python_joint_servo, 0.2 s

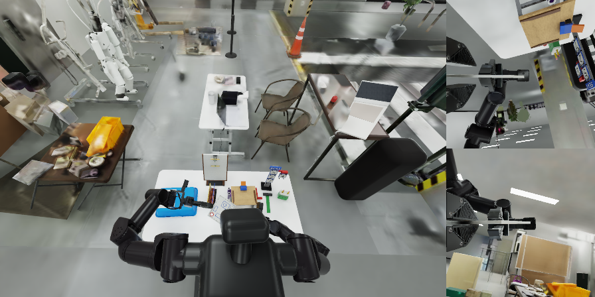R joints -7 -38 48 -83 -90 24 61, 290 2 293, 20 93 30, 24 25 -94, 4. L joints -22 60 -34 -96 92 64 -41, 317 129 332, -8 -96 -27, -24 -25 94, 25. Camera -81 67 1420, 62 -1 -79, 1 -100 2
right.servo_j([-0.131, -0.666, 0.840, -1.447, -1.573, 0.426, 1.066])
right.gripper.move(0.004)
left.servo_j([-0.377, 1.055, -0.592, -1.677, 1.600, 1.109, -0.721])
left.gripper.move(0.025)

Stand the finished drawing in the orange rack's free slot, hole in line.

right.gripper.move(0.000)
left.servo_j([-0.369, 1.043, -0.594, -1.685, 1.609, 1.101, -0.701])
left.gripper.move(0.026)
